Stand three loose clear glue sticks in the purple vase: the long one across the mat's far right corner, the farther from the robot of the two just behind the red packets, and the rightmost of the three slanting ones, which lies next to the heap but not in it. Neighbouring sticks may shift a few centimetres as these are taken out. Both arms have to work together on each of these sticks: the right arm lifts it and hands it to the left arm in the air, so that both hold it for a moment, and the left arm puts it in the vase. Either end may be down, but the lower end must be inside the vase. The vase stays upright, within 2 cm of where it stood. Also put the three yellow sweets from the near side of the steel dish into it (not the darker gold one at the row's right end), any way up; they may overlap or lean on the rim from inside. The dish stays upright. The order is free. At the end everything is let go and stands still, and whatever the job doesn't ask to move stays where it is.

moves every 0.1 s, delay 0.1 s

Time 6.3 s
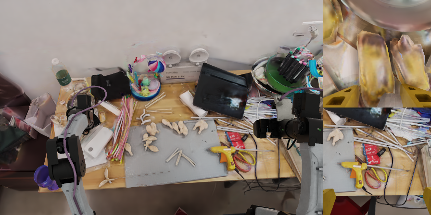C560 R594692338499589546600498505094 L407764378477592531581501558045

L498499500
L498499500
hold
hold
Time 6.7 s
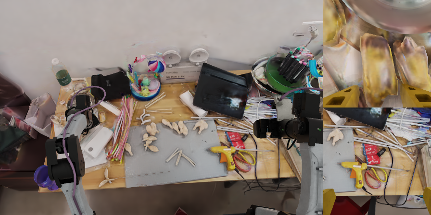C560 R594692338499589546600498505094 L406764378478593531582501557045

hold
hold
hold
L500499500500500500495
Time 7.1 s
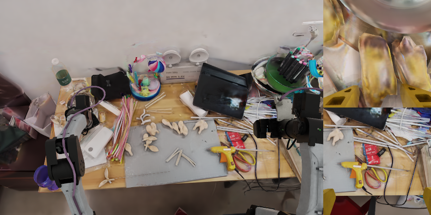C560 R594692338499589546600498505094 L406764378479593531582500557045

L500499500500500500495
L500499500500500500490
L500499500500500500490
L500499500500500500490
